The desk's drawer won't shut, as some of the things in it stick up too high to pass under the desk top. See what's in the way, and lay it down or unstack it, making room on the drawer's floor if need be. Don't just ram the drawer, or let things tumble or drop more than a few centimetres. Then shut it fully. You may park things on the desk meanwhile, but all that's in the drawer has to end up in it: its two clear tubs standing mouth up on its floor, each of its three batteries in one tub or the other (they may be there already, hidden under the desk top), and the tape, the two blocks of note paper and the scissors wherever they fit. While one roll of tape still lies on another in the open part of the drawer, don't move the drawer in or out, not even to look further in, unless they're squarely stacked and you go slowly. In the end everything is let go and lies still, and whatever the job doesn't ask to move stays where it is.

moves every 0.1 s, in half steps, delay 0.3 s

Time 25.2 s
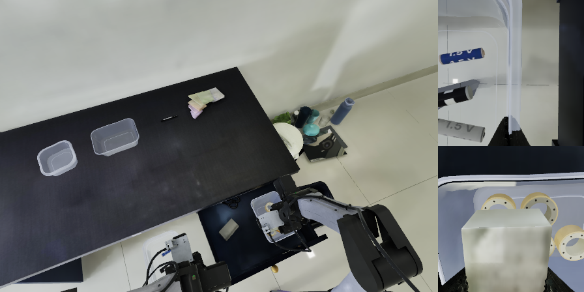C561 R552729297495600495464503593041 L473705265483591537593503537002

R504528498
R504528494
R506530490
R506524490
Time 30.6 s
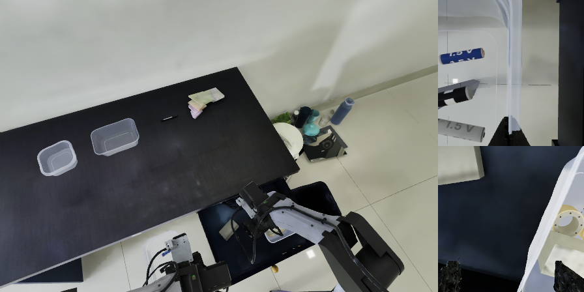C561 R532724293496600496580506560066 L473705265483591537593503537002

R467486514510564492500
R469486513512564491500
R468486511512564491500
R468486509512564493500
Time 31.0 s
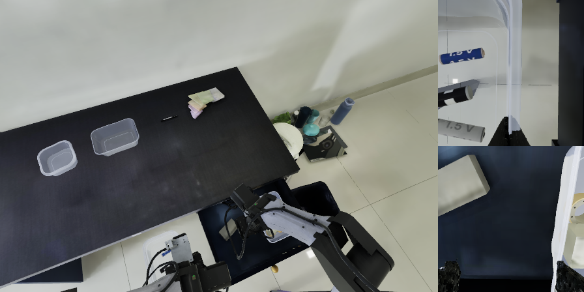C561 R527723293496600497593504535067 L473705265483591537593503537002

R468486511512564493500
R468486511512564493500
R468486511512564491500
R470486511514564491500
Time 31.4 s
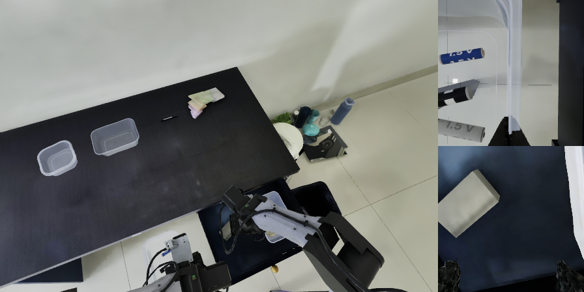C561 R522723292497600499600503508067 L473705265483591537593503537002

R470486509514564491500
R472488509514564493500
R472490509514564493500
R472494509514562493500
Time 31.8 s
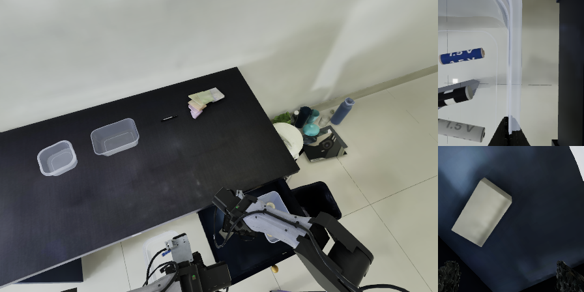C561 R517723292498600501598502480067 L473705265483591537593503537002

R470496509514560493500
R472506509514556493500
R476512511514550493500
R486508511514538493500
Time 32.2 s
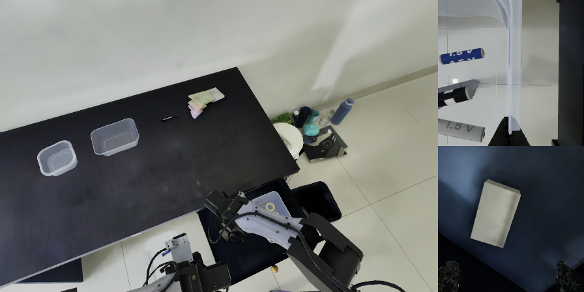C561 R512723291499600503589502454067 L473705265483591537593503537002

R489508515514526493500
R489506519514518495500
R487508521514514497500
R487508521514512497500
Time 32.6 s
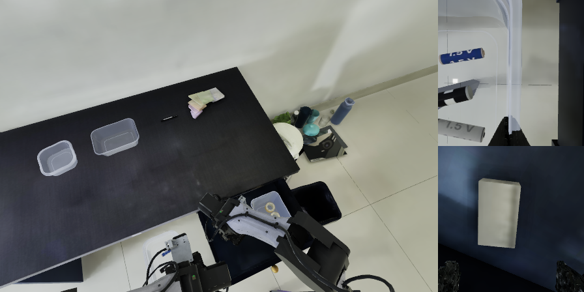C561 R510726290502600503578500437067 L473705265483591537593503537002

R485504521514508499500
R485504523514506499500
R487506523514504499500
R489506521514504497500
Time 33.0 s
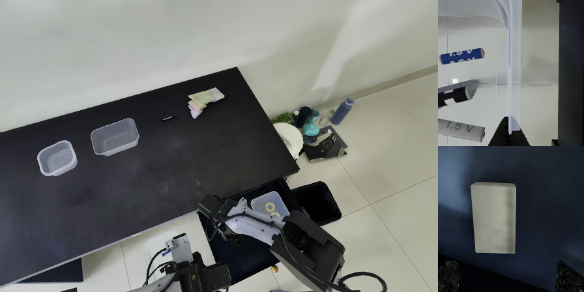C561 R510729290503600503574499433067 L473705265483591537593503537002

R489502521514504497500
R491498518514504497500
R491494518514504497500
R491494518514504497500
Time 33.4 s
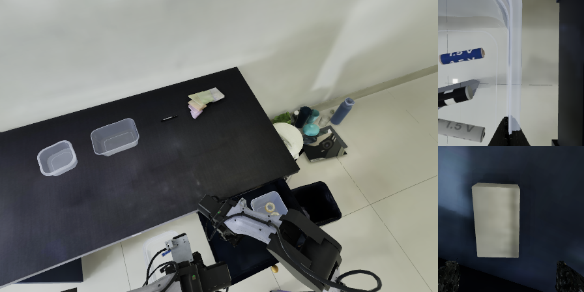C561 R510731290503600503573500432067 L473705265483591537593503537002

R493494518514504497500
R491494514512502497500
R493494512508502500500
R494496508
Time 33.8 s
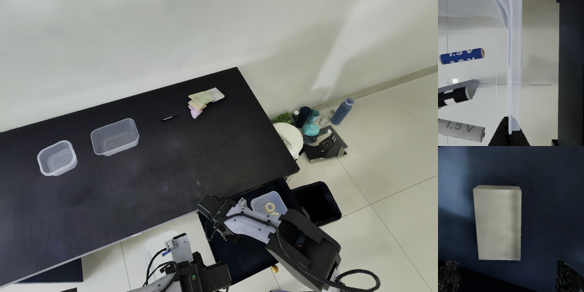C561 R510731291503600505573501431067 L473705265483591537593503537002

R498498504
hold
hold
hold
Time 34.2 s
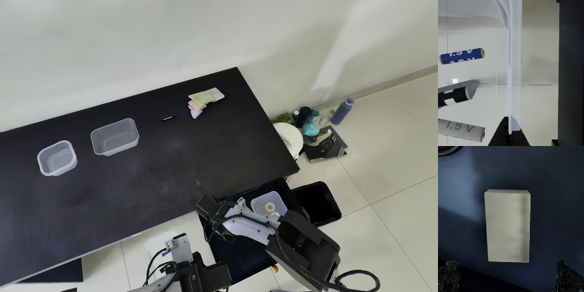C561 R509731293504600509572503431067 L473705265483591537593503537002

R500508500
R500514500
R502528502500498500500
R502538504500496500500
R504548504
R508550504
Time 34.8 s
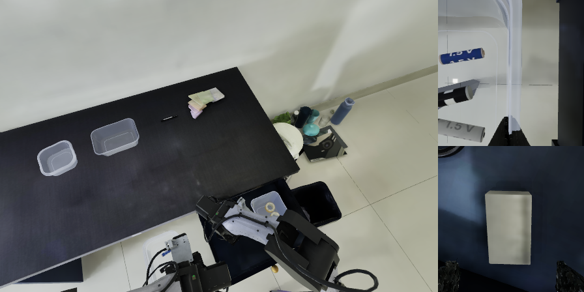C561 R509732293504599509572503431067 L473705265483591537593503537002

R510546504498494500500
R512532501498494500500
R514528497498494498500
R516526495498494498500
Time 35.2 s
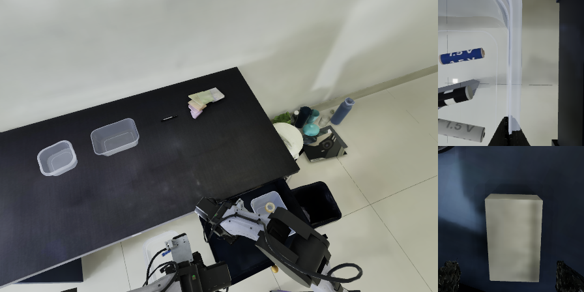C561 R508738294504599510572504431067 L473705265483591537593503537002

R518530495496494496500
R520530493496494496500
R522526493496496496500
R520524495496496496500
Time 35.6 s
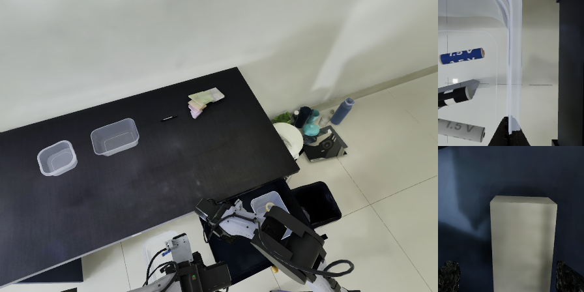C561 R507741295502599511572506431067 L473705265483591537593503537002

R520524495496496496500
R522524495496496496500
R520518495496496496500
R520510497
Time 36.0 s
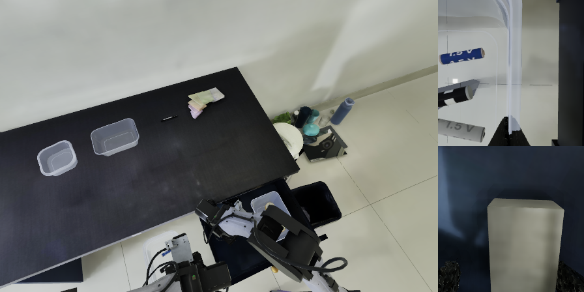C561 R507744295503599511573505431067 L473705265483591537593503537002

R520508495
R520508495
R520508495
R520508495
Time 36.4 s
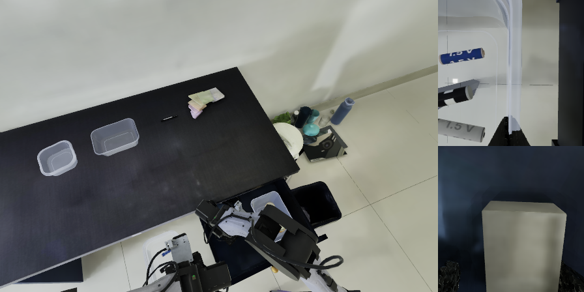C561 R507746295503599510573505432067 L473705265483591537593503537002

R516506495498498498489
R508504496498498500489
R502502498500498500494
hold
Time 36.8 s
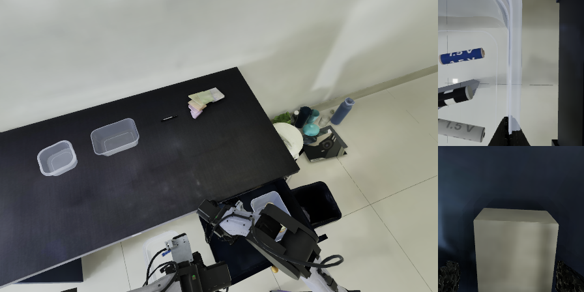C561 R509746294504599510574504432065 L473705265483591537593503537002

hold
hold
R498498500500500500475
R498498498500502500475
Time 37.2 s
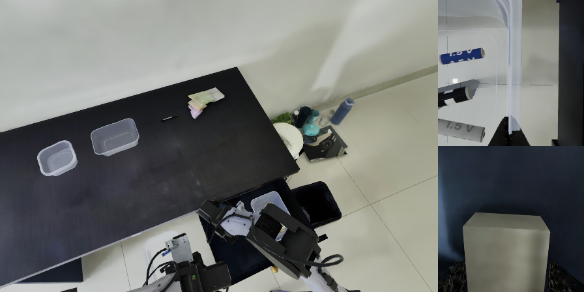C561 R510747294504599509574503433057 L473705265483591537593503537002

R498498498500502500487
R498498498500500500491
R498498498500500500491
R498498500500500500491
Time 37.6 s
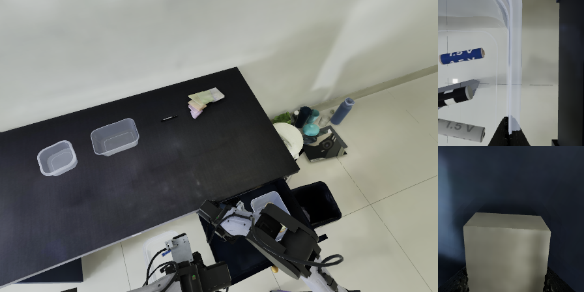C561 R510747294504599509574503433042 L473705265483591537593503537002

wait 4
R500492500
R500484500
R500470500
R502456502
R508434506500504502490
R510414510502508504490
R525398521502514504490
R545396522500520504490
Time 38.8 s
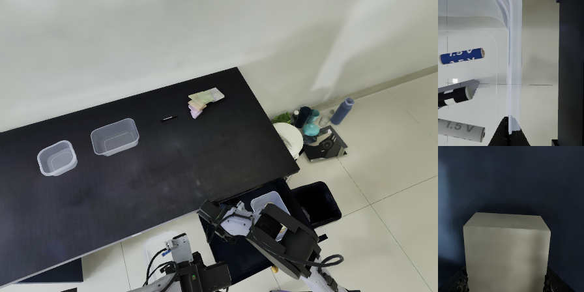C561 R511746293506600508574501433042 L473705265483591537593503537002

R569402523498524500490
R581408518498526498490
R581420516498524498490
R577428515498522498490
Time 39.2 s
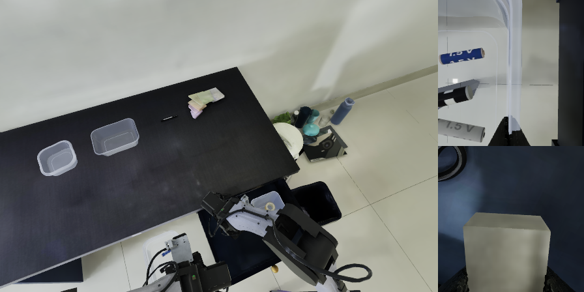C561 R513734298504599510570505429042 L473705265483591537593503537002

R577446517498522500490
R579458518498520500490
R581474520498518500490
R577486523500516500490
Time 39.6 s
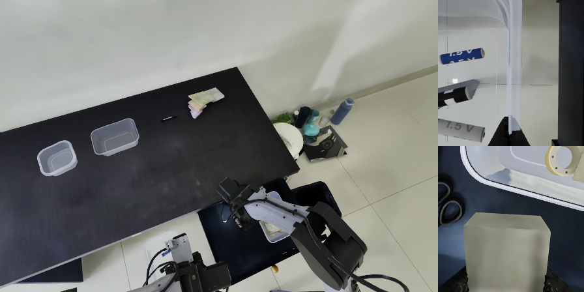C561 R525724302505599509561504421042 L473705265483591537593503537002

R571504523500514500490
R563516523502512502490
R549532526506512504490
R537546526506512504490
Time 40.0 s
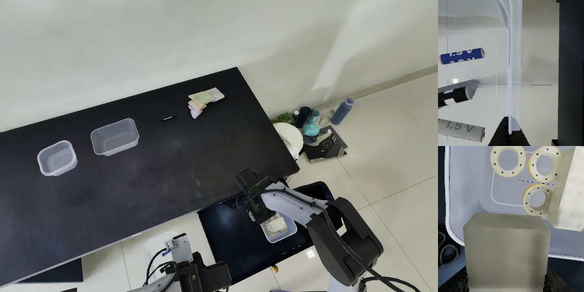C561 R538723306508600506550501413042 L473705265483591537593503537002

R521540519506506504490
R513546515504504502490
R509544512
R507544512504502502490
